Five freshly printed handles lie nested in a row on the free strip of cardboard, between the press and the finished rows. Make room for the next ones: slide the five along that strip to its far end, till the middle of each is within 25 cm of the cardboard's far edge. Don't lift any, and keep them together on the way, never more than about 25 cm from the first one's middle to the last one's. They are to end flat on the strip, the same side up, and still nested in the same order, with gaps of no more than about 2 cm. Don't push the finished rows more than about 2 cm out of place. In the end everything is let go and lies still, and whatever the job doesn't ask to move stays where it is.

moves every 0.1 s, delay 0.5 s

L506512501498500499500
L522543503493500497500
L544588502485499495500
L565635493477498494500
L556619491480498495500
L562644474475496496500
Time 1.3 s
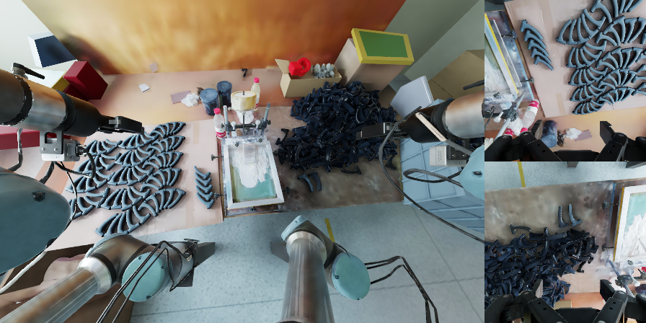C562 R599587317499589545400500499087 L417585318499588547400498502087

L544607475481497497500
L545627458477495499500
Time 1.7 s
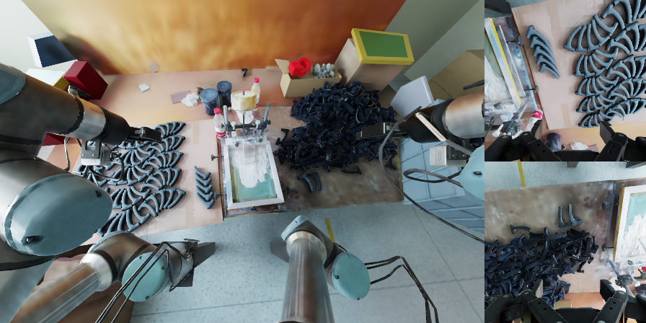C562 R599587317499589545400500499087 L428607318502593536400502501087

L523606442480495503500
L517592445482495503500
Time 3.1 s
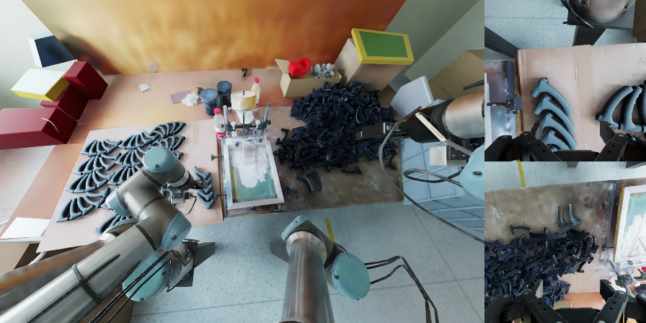C562 R599587317499589545400500499087 L445665295500600500400500492087

L507504494492488495478
L510507491488483492478
L513508489485479491490
L515509488484477490495
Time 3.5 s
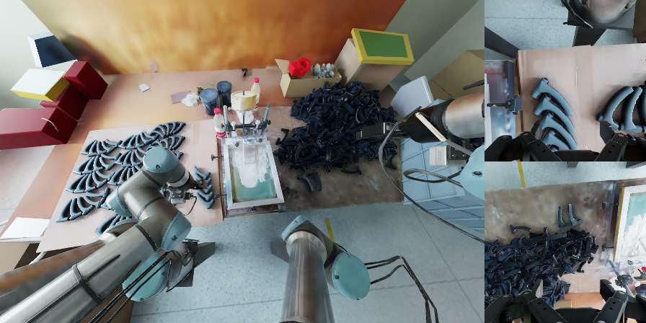C562 R599587317499589545400500499087 L446665294500600500400500492087

L516510488484476489500
L516510488484476489500
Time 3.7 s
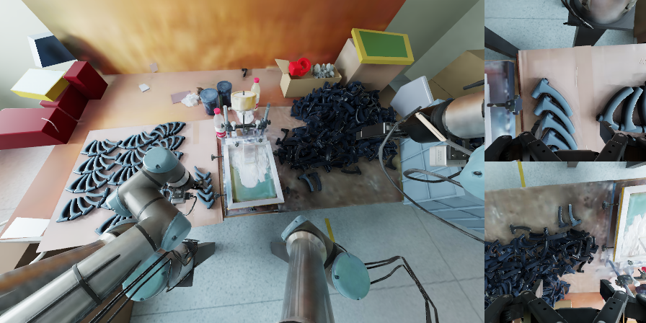C562 R599587317499589545400500499087 L446665294501600498401501489087

L516511488483475489500
L516511489483475489500
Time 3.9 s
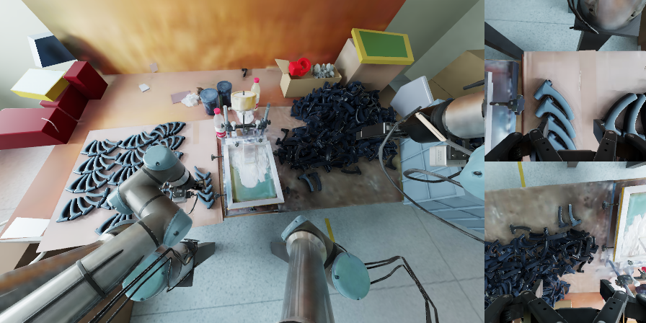C562 R599587317499589545400500499087 L447666293503600495401503484068

L516512490483475489500
L516512490483475489500
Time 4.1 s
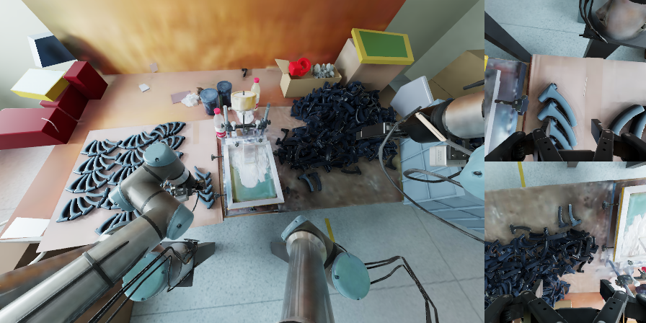C562 R599587317499589545400500499087 L449667291510599487404506472065

L515513490483476489500
L515514490483476489500
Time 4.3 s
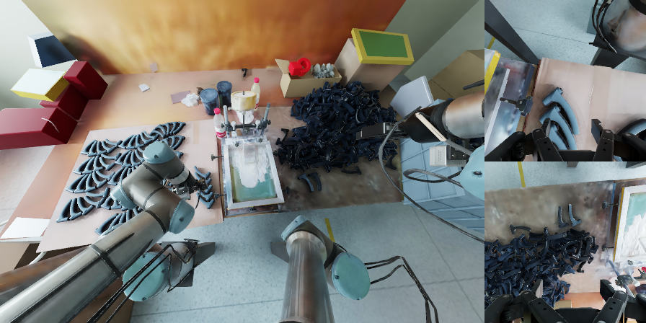C562 R599587317499589545400500499087 L450668290514597483407507464066

L515514491483476489500
L511511493487481492500
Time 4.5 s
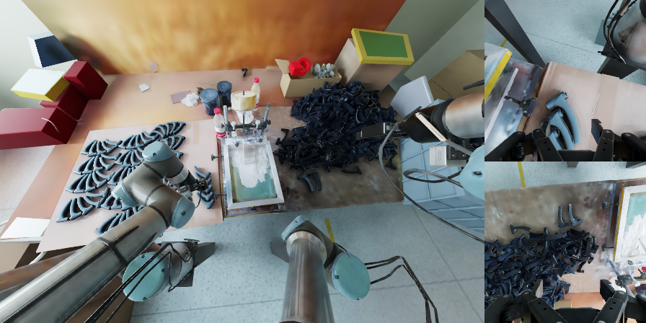C562 R599587317499589545400500499087 L452669288521595478411509454066

L511510494488482492500
L510510494489483493500
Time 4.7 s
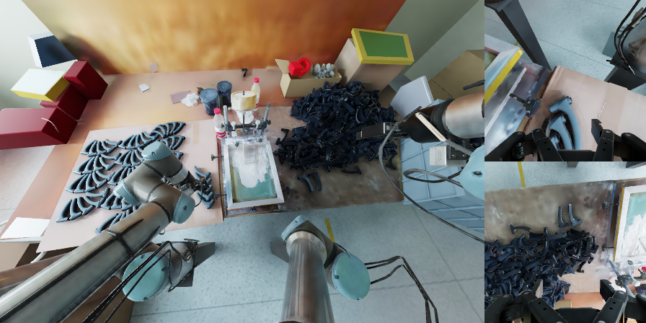C562 R599587317499589545400500499087 L454671287527592474417509445066

L509509495490485493500
L509510495490485493500
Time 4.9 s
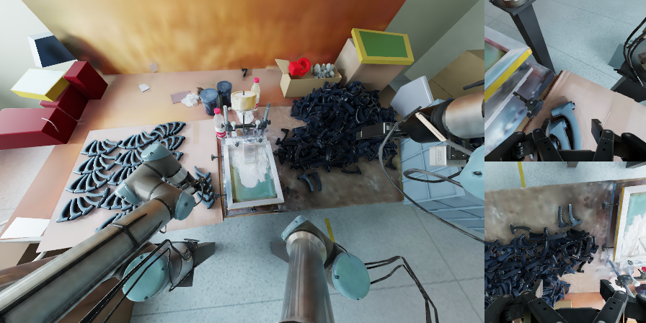C562 R599587317499589545400500499087 L457673286536588470425508434066

L508509496490486493500
L508509496490486494500
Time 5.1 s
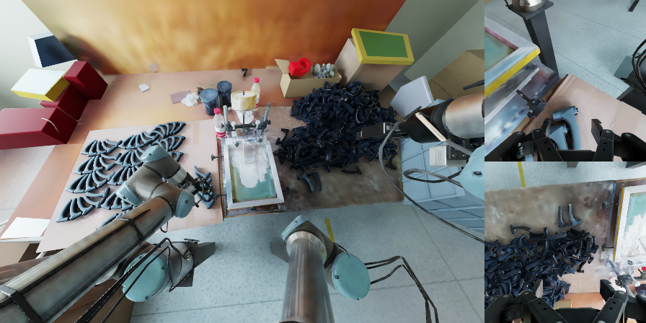C562 R599587317499589545400500499087 L458674285542585468431507428066

L507508497491488495500
L506508497494491496500
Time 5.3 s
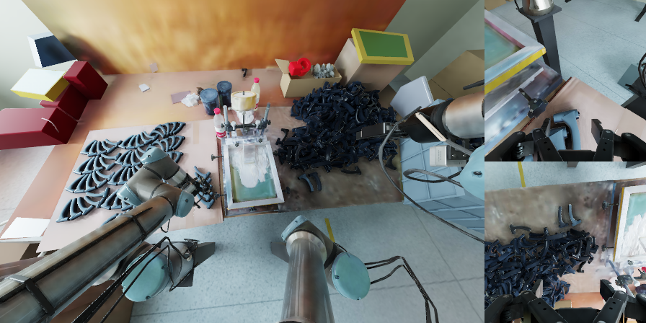C562 R599587317499589545400500499087 L459675284547582467436505423066

L506508497496494497500
L505507497498497498500
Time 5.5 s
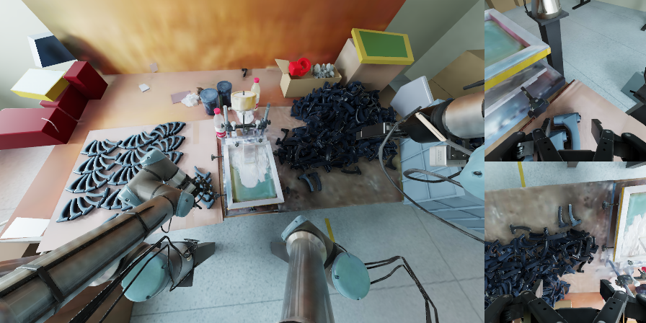C562 R599587317499589545400500499087 L460676284550580467440504420066

L505507497
L504506498
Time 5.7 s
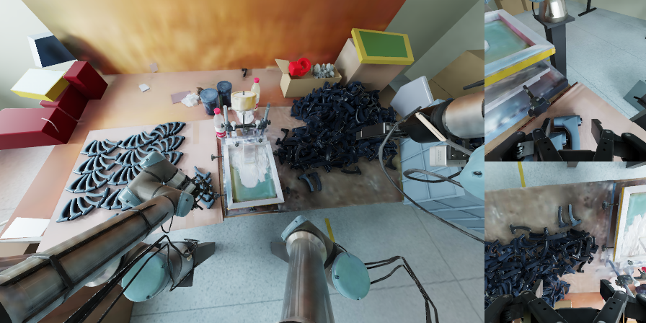C562 R599587317499589545400500499087 L461677283555577467446502416066

L504506498
L503505498
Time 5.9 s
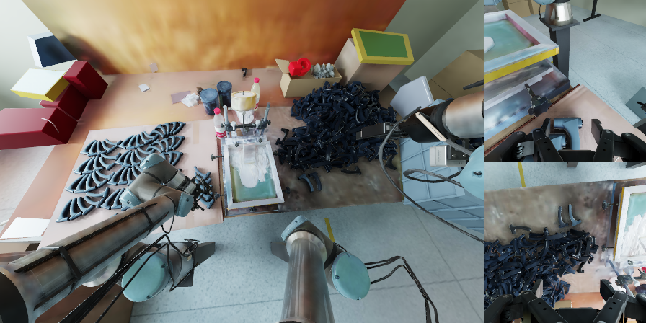C562 R599587317499589545400500499087 L462678283557575467449500414066

L503504499
L503504499
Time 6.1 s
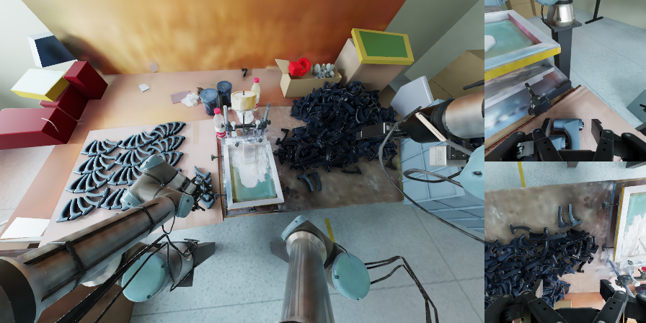C562 R599587317499589545400500499087 L463679282558574467450500413066

L503504499
L502504499
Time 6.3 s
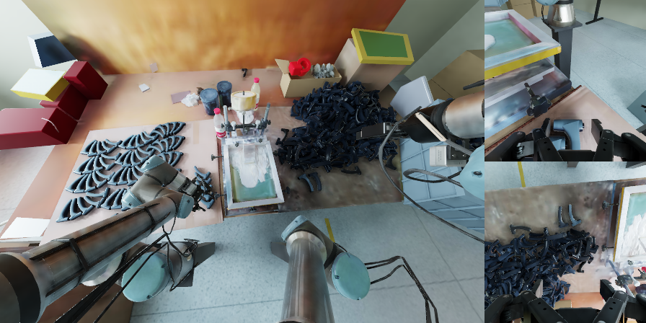C562 R599587317499589545400500499087 L463680282558574467450500413066

L502504499
L502504499
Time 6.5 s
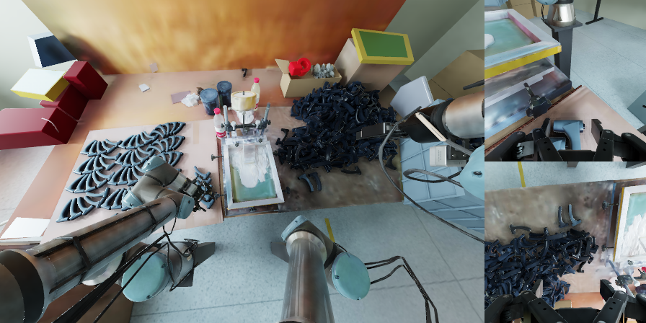C562 R599587317499589545400500499087 L464680282558574467450500413066

L502504498
L503504498
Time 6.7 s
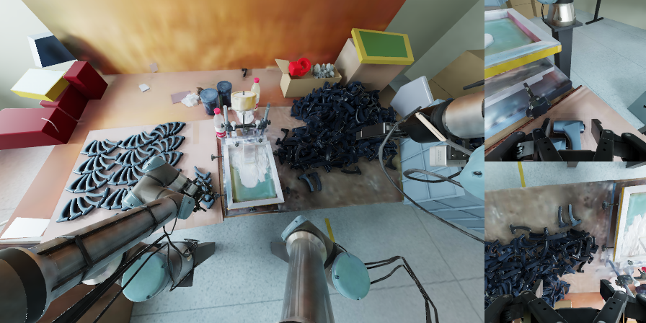C562 R599587317499589545400500499087 L464681282558574467450500413066

L503504498
L503504499
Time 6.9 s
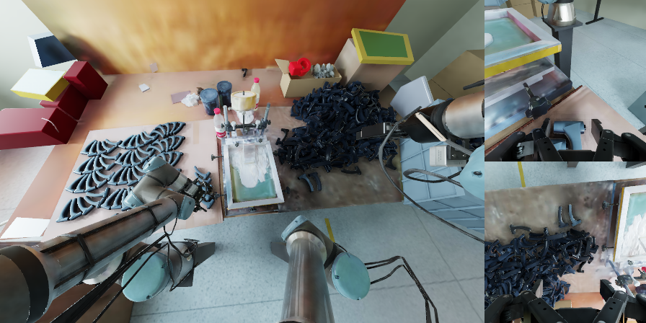C562 R599587317499589545400500499087 L464681282558574467450500413066

L502504499
L502503499
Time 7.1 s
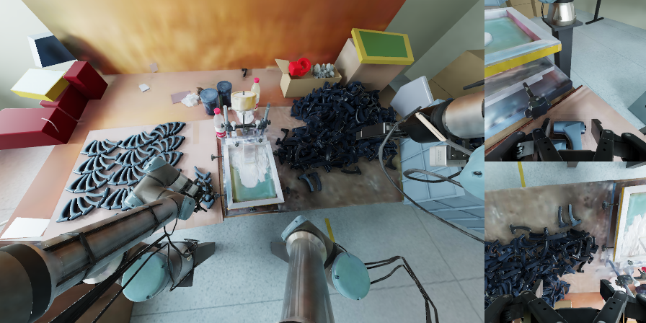C562 R599587317499589545400500499087 L464681282558574467450500413066

L501502499
hold
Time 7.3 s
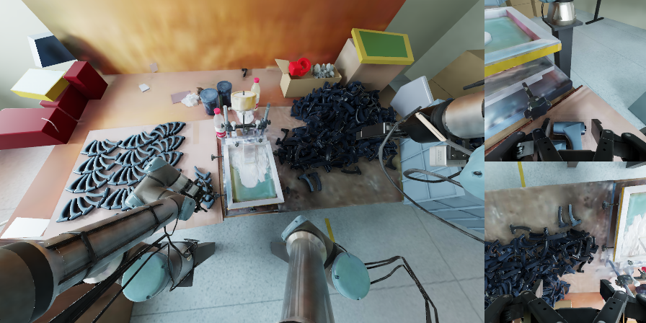C562 R599587317499589545400500499087 L465682282558574467450500413066

hold
hold
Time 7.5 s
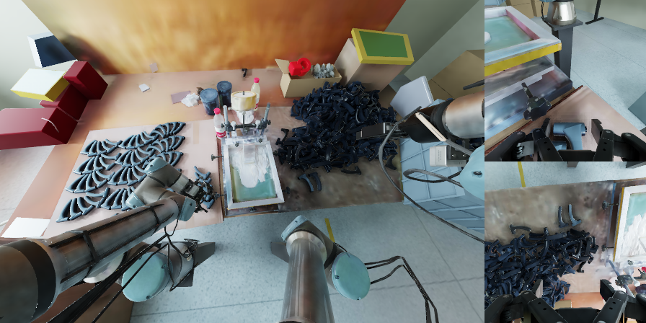C562 R599587317499589545400500499087 L465682282558574467450500413066

L500501500500500500478
L500501500500500500478
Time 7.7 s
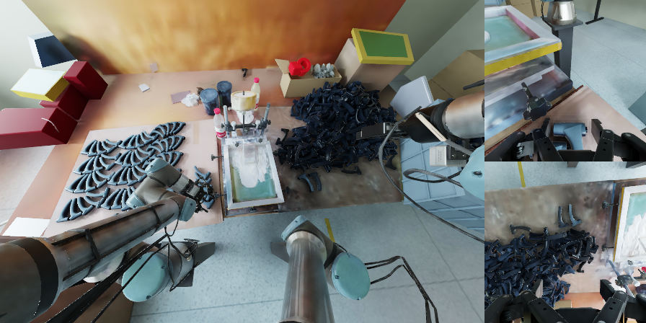C562 R599587317499589545400500499087 L465682281558574467450500413066

L500500500500500500478
hold
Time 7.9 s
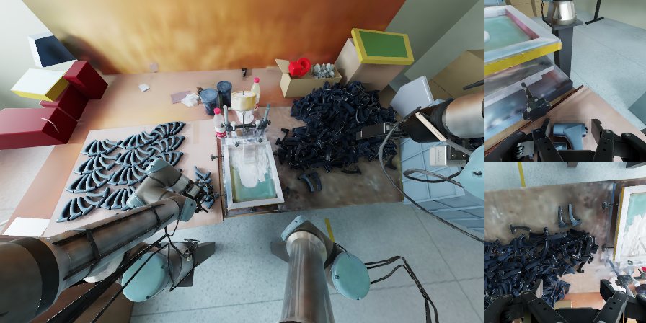C562 R599587317499589545400500499087 L465683281558574467450500413066

L500500500500500500493
L500500500500500501493
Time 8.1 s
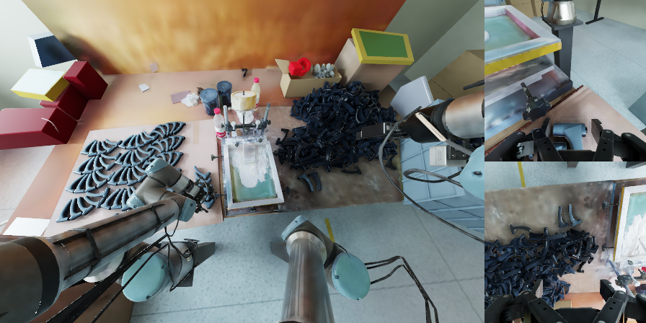C562 R599587317499589545400500499087 L465683281558574467450500413066

L500500500500500501493
hold
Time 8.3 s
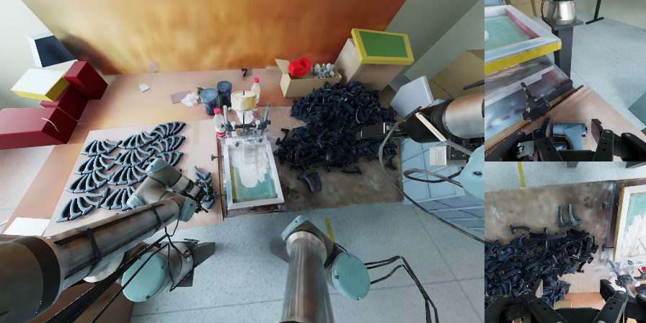C562 R599587317499589545400500499087 L465683281558574467450500413051

hold
hold
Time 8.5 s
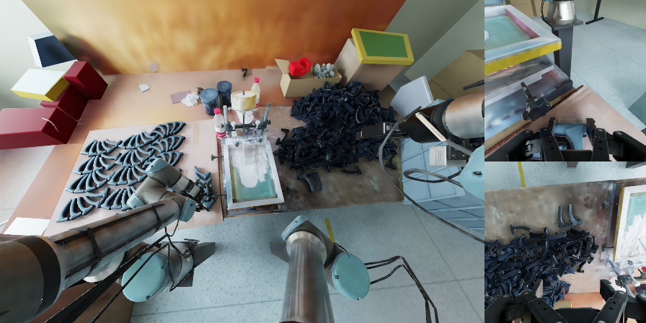C562 R599587317499589545400500499087 L465683281558574467450500413051

hold
L499499501499501499490
L499498503499502498490
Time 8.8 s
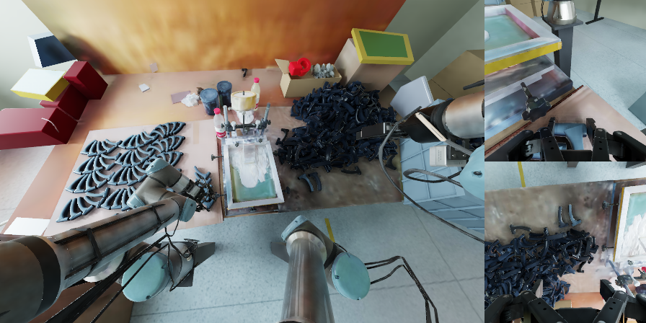C562 R599587317499589545400500499087 L466683281558574467450500413051

L498498509
L497498515
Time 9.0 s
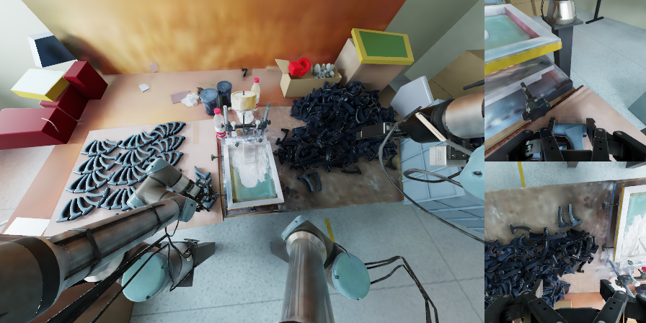C562 R599587317499589545400500499087 L466683281558575467450500413051

L496499520
L495499523
L495499524
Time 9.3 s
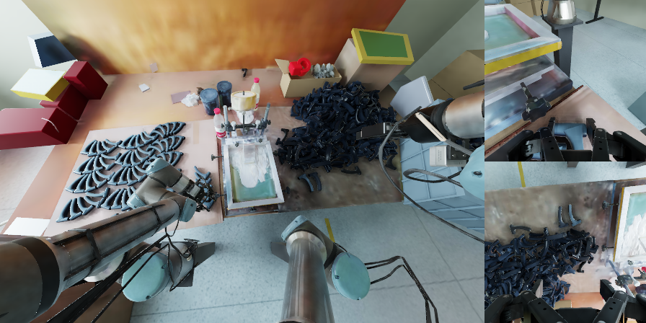C562 R599587317499589545400500499087 L465683281558574466450500413051

L494499525
L494500525
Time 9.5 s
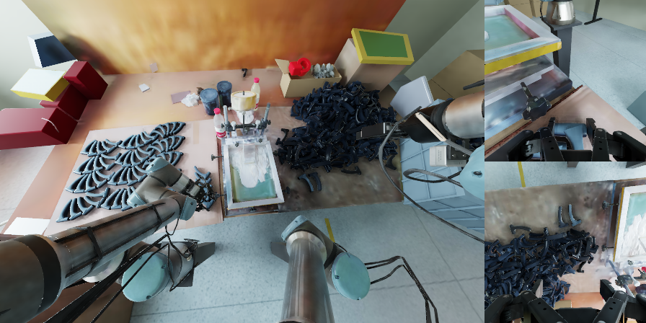C562 R599587317499589545400500499087 L465683282558574465449500414051

L494500525
L495500520
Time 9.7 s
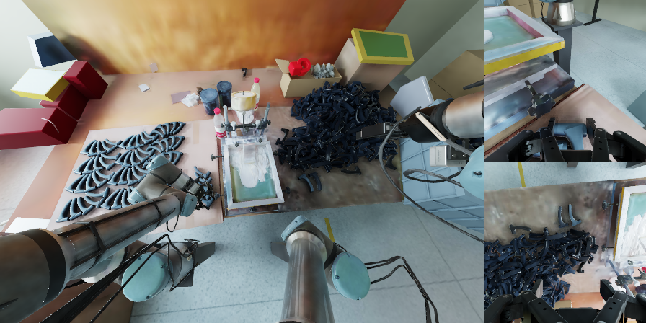C562 R599587317499589545400500499087 L465682284558573465449500414051

L495500521
L495500521
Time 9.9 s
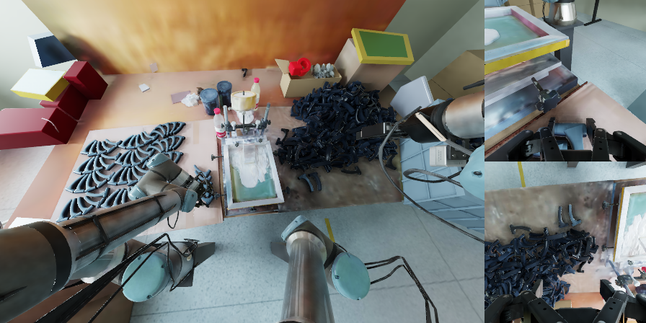C562 R599587317499589545400500499087 L464682287558573465449500414051

L495500523
L495500524
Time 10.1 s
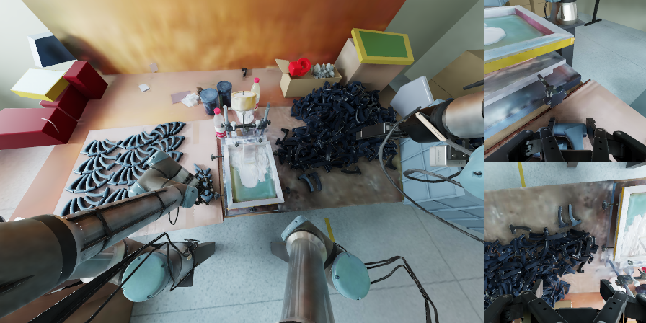C562 R599587317499589545400500499087 L463682290558573465449500414051

L494500525
L494500525
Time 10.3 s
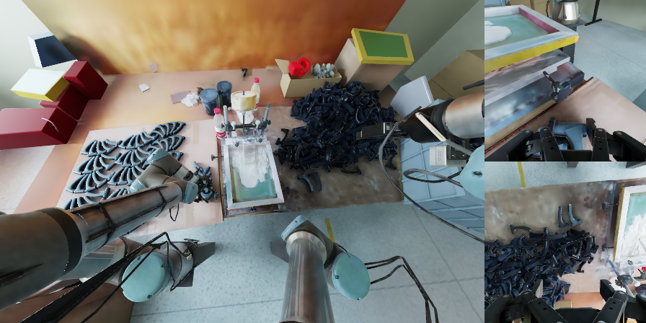C562 R599587317499589545400500499087 L463682293558573465449500414051

L494500525
L494500525
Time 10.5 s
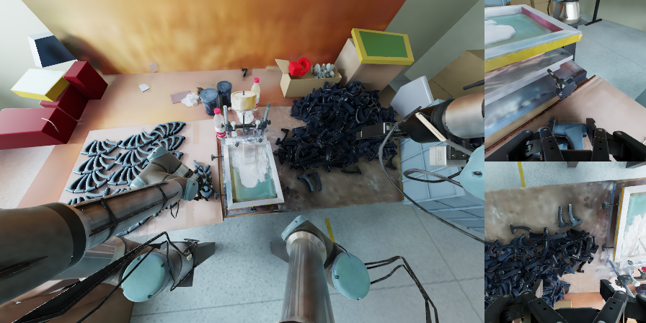C562 R599587317499589545400500499087 L462682295558573465449500414051

L495500521
L495500521
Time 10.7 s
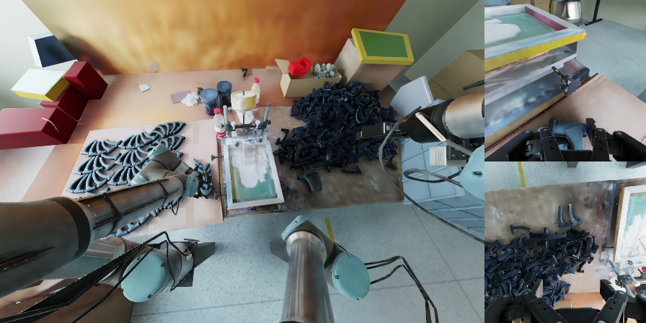C562 R599587317499589545400500499087 L462682297558573465449500414051

L495500521
L495500523
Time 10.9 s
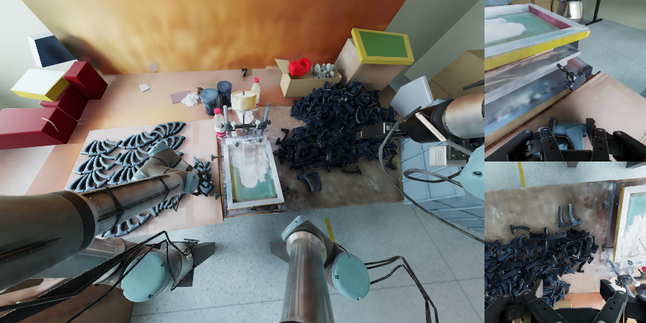C562 R599587317499589545400500499087 L461682301558573465449500414051

L495500524
L494500525
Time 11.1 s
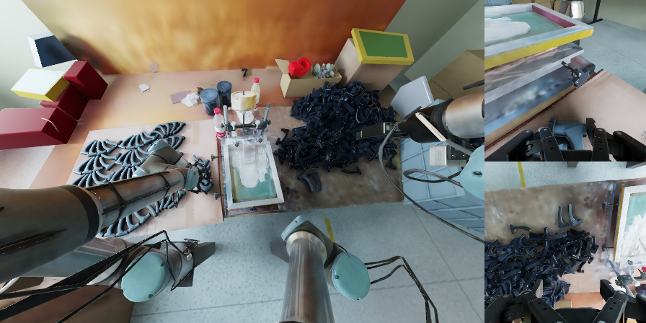C562 R599587317499589545400500499087 L460682303558573465449500414051

L494500525
L494500525
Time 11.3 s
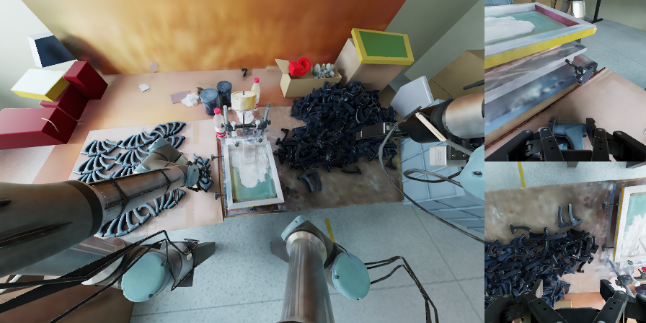C562 R599587317499589545400500499087 L460682306558573465449500414051

L494500525
L495500520
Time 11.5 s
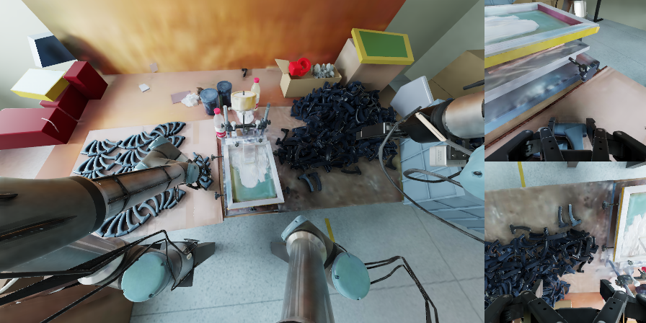C562 R599587317499589545400500499087 L459682308558573465449500414051

L495500521
L495500521
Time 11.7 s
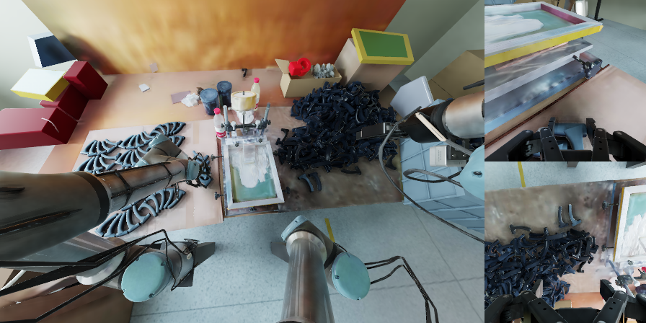C562 R599587317499589545400500499087 L459682311558573465449500414051

L495500523
L494500524
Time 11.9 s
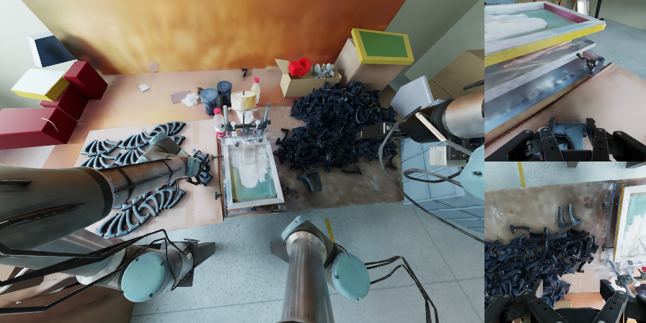C562 R599587317499589545400500499087 L458682314558573465449500414051

L494500525500501500490
L494500525
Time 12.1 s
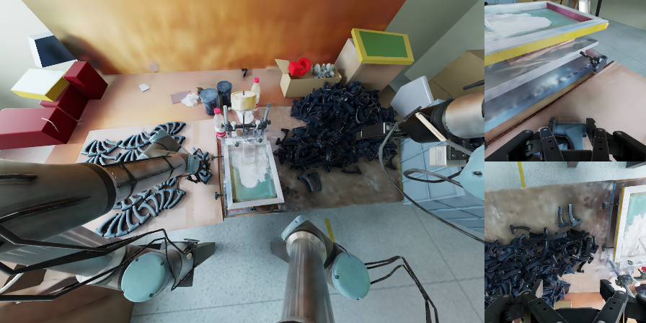C562 R599587317499589545400500499087 L458682316558573465449500414051

L494500525
L494500525
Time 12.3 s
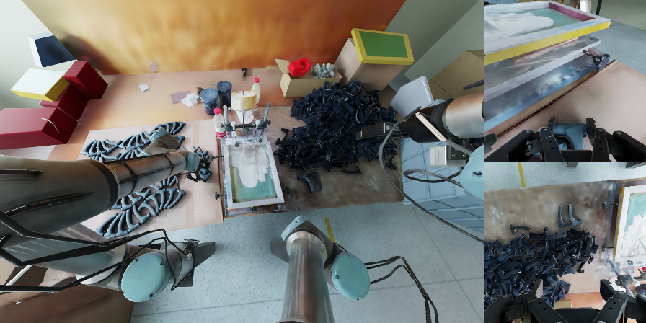C562 R599587317499589545400500499087 L457682318558573465449500414051

L495500520
L495500521
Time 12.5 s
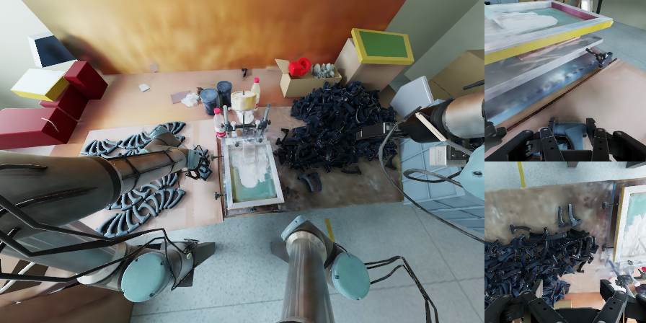C562 R599587317499589545400500499087 L456682322558573465449500414051

L495500521
L494500523
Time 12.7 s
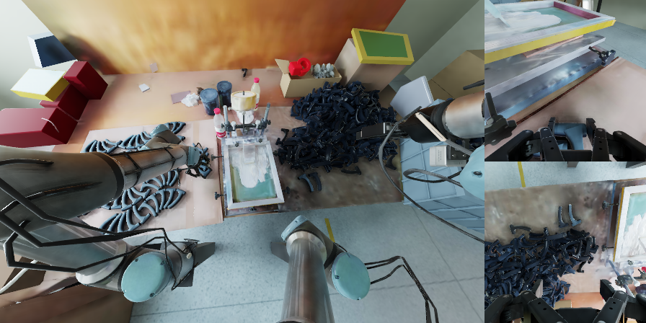C562 R599587317499589545400500499087 L456682324558573464448499414051

L494500524
L494500525
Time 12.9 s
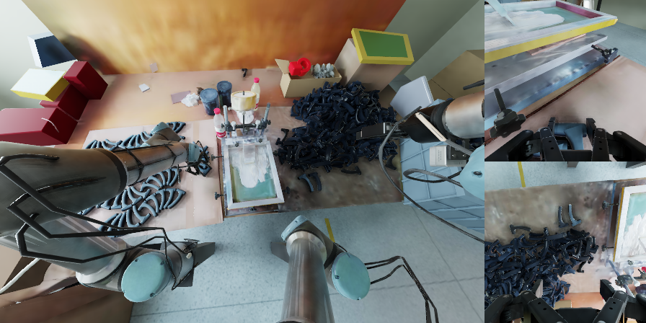C562 R599587317499589545400500499087 L455682327558573464448499415051

L494500525
L494501525
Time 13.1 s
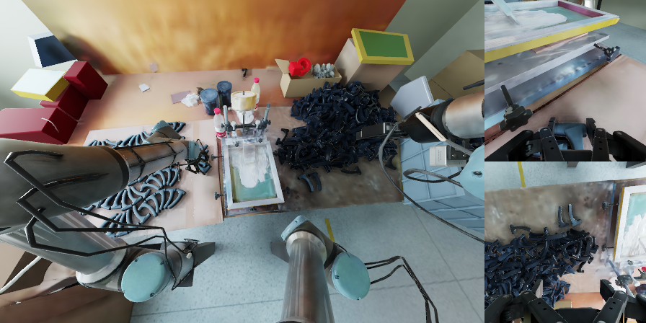C562 R599587317499589545400500499087 L455682329558573464448499415051

L494501525
L495501521
